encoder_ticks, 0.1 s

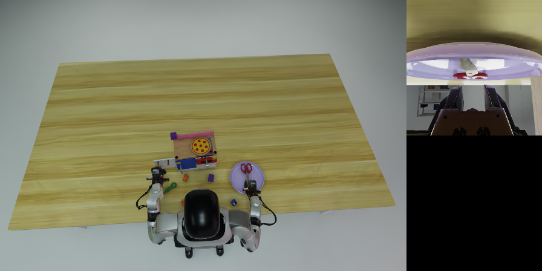R joints 20 -18 -10 4 15 7 20, 244 -258 47, 87 3 -50, -3 100 0, 23. L joints 6 21 14 -39 -35 64 13, 293 219 162, 85 7 -51, -10 99 -3, 13. Camera -110 -7 1299, 46 -1 -89, -4 -100 -1
2273,1839,1931,2099,2217,2130,2270,23,2115,2287,2203,1607,1646,2774,2201,13

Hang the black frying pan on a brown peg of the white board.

2273,1839,1931,2099,2217,2130,2270,23,2088,2290,2194,1642,1654,2765,2196,0
